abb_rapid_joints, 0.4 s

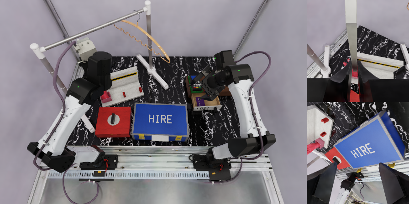R joints 8 83 100 -82 -12 55, 277 -196 288, 39 26 -89, -60 -66 -45, 76. L joints -32 73 93 -43 -61 -22, 321 277 414, 83 52 -18, 53 -85 3, 7. Camera -171 12 947, 50 0 -86, 0 -100 0
T_ROB_R: MoveAbsJ [8.2,83.1,100.3,-81.5,-12.2,54.6], vmax, fine, tool0;
T_ROB_R: g_MoveTo 75.9;
T_ROB_L: MoveAbsJ [-32.0,73.2,93.1,-43.4,-61.5,-22.2], vmax, fine, tool0;
T_ROB_L: g_MoveTo 7.4;

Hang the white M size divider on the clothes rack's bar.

T_ROB_R: MoveAbsJ [8.1,83.1,100.3,-81.5,-12.2,54.6], vmax, fine, tool0;
T_ROB_R: g_MoveTo 76.7;
T_ROB_L: MoveAbsJ [-26.5,75.9,97.4,-41.7,-58.1,-16.7], vmax, fine, tool0;
T_ROB_L: g_MoveTo 0.0;
